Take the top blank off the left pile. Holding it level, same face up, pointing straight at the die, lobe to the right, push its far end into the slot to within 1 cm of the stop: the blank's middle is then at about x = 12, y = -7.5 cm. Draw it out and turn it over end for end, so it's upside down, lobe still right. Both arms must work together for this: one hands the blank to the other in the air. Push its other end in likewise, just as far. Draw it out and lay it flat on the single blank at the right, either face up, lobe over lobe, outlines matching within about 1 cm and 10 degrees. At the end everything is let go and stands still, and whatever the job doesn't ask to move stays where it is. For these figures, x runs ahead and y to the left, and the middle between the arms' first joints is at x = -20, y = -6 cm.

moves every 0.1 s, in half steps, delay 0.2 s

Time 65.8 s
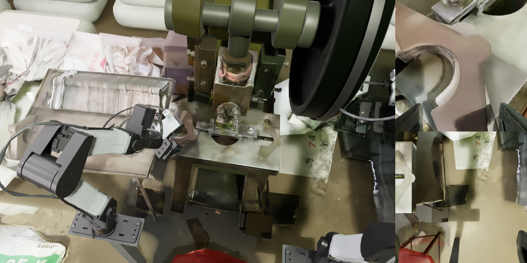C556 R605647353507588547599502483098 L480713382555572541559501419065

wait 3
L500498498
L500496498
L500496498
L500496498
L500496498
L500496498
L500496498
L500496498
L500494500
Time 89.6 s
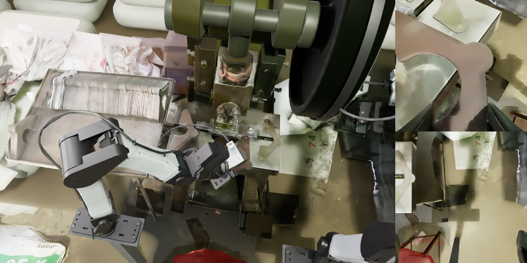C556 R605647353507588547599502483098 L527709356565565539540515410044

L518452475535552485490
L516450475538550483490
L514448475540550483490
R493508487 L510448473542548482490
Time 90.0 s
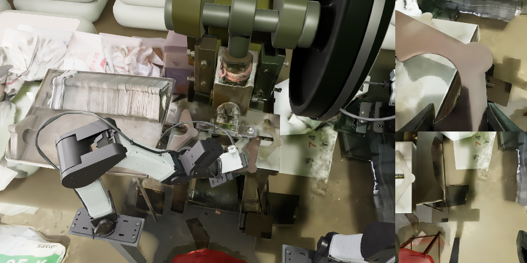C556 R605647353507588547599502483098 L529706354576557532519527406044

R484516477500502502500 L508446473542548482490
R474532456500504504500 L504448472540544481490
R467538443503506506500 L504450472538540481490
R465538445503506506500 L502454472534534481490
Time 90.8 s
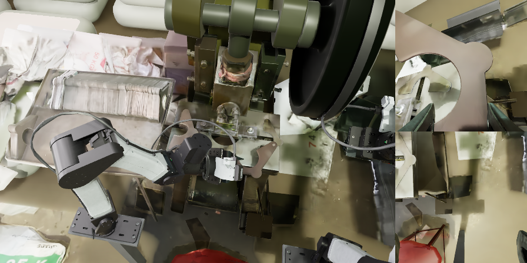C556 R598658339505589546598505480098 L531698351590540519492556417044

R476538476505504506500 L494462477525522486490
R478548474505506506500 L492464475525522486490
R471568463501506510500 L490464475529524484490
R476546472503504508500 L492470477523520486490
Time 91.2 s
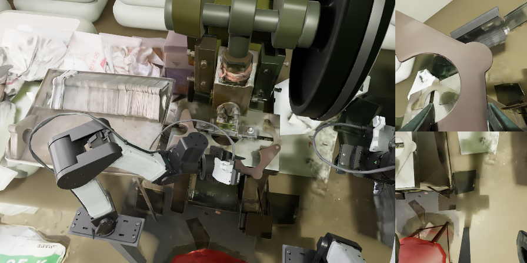C556 R594666332504589546597507477098 L531694350593534515488565425044

R473542482505504510500 L490466475525522484490
R469552483505504512500 L488464473531524485490
R467556483503504514500 L488466473529524484490
R455542490504508524500 L487460469536526483490
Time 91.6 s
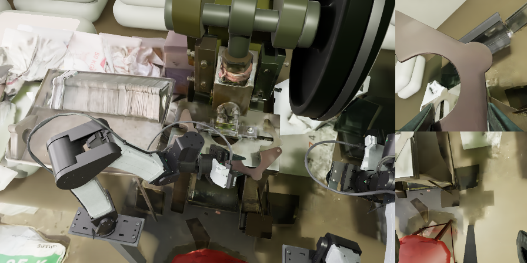C556 R590674326502588547596511475098 L531692348595528511485574435044

R442526503507510533500 L485456467540528479490
R427518508504512543500 L481456464546530478490
R419512507500516548500 L479454462548532476490
R417506503496518550500 L477454462550532476490
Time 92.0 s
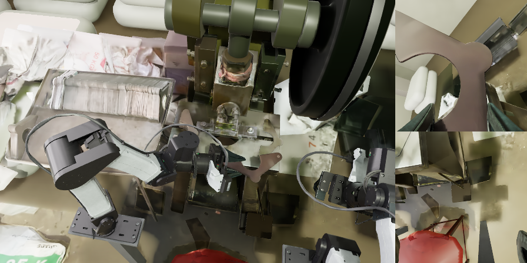C556 R582681324492588548594522474098 L530688346598521505484585450044

R416506499492520551500 L475452460552530476490
R418504491488520551500 L474454458554530475490
R421500489484522551500 L474458456554528475490
R420484493480520550494 L472462457552526476490
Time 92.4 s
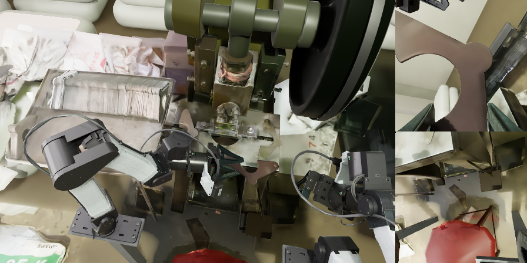C556 R569682323474586545586542470098 L528683343599511496488596473044

R418470499478520548494 L470464457552526476490
R417456507476518546487 L469466459550524476490
R415440513478518544490 L469470459546522478490
R430440516485516537495 L473478464536518483490
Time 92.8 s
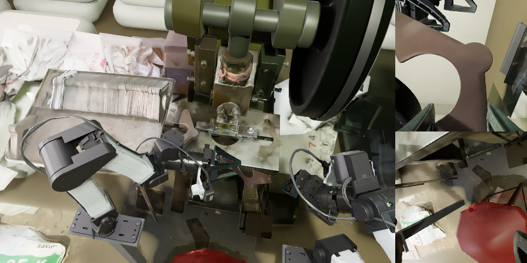C556 R558680321458583536573555459088 L525679340599503487497600498044

R431440512483514535491 L477482470527514486490
R431444508479512532491 L480486474521512490490
R433448504481510529495 L482490478517508493490
R438454503482508527492 L484494481510506495490
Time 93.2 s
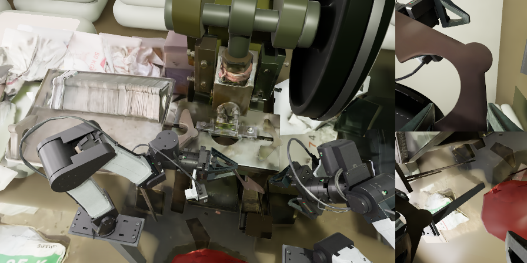C556 R547673323447579531561561450075 L523676337598498481505599514044

R448458499484508523492 L483498483506506499490
R454460500486506521500 L485502485
R460464499488504517500 L487504487
R466470499491504515500 L487504487
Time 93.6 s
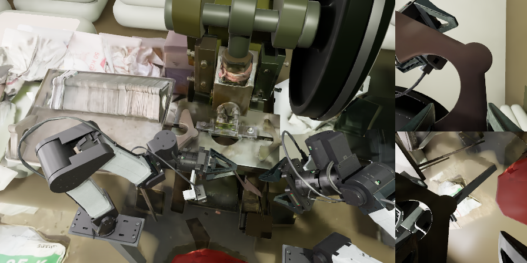C556 R539668322440576525554561442068 L523675336598496479508598519044

R472474500495502514500 L487506489
R474476500495502512500 L491504489
R474474498497500512500 L495506494
R474474498497500510500 L498506498
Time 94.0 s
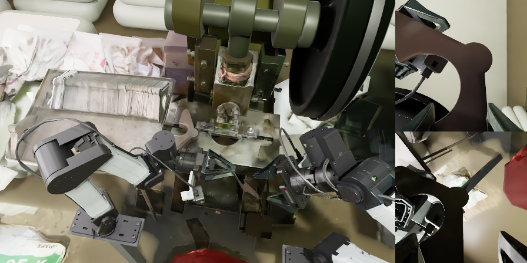C556 R536666322437575522550561438068 L521674335597496478508598519044

R474474498497500510500 L498506498
R478476500497500510500 L500504500
R484480503499500508500
R488484503499500506500
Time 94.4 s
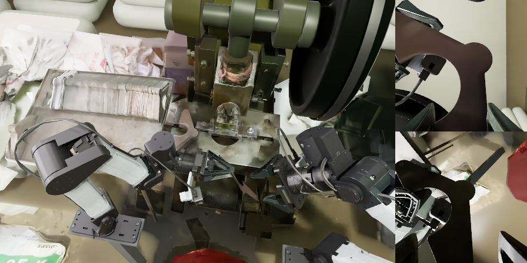C556 R533664321435573520548560436067 L521675335597497477507598519044

R490484501
R490484501502498504500
R492484501504498504500
R492488501
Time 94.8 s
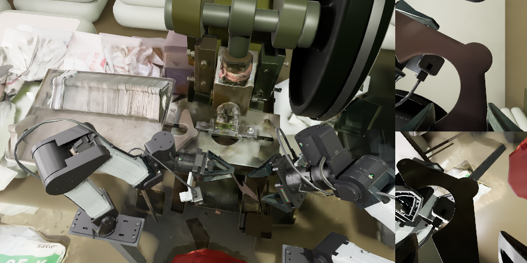C556 R533664321435573520547560435068 L521675335597497477507598518044

R496494502
R498496500
hold
hold
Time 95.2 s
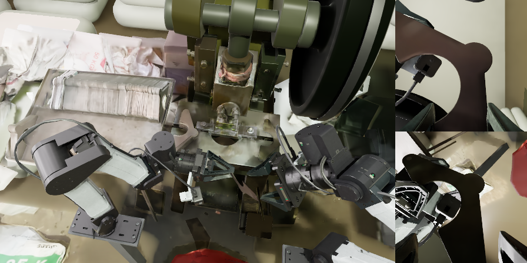C556 R532663321434572520547561436067 L521675335597497477507598518044

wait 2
R496506500
R492510499
R484518501502498500495
R484526503500500500495
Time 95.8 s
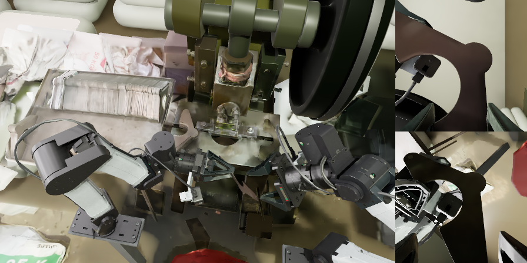C556 R531662321433571520547562437067 L521675335597497477507598518044

R486534503
R490534505
R491532509500504496500
R493530511500506496500
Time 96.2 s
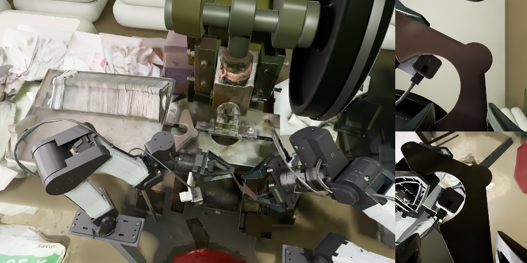C556 R528663320431570518547563438063 L521675335597497477507598518044

R495530510500506496500
R495530508500504496500
R497530508501504494500
R501524508501504494500
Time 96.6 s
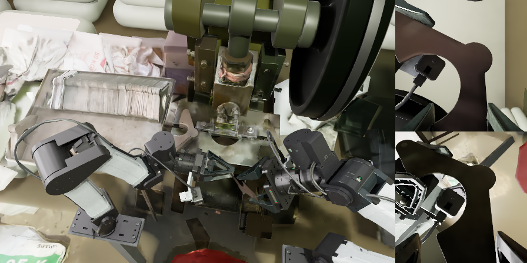C556 R526666321431570518547563438063 L521675335597497477507598518044

R503522506501504494500
R505522506501504494492
R506522505499504494492
R506522505499504494500
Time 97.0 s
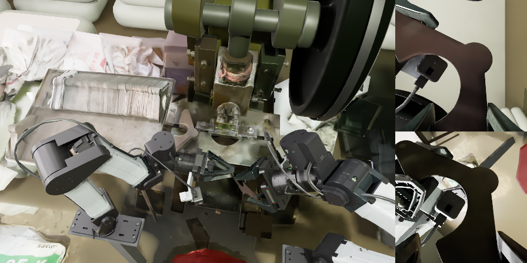C556 R525666321431570518547563438059 L521675335597497477507598518044

R506516505
R504510502
R502506500
R502502500500500500460
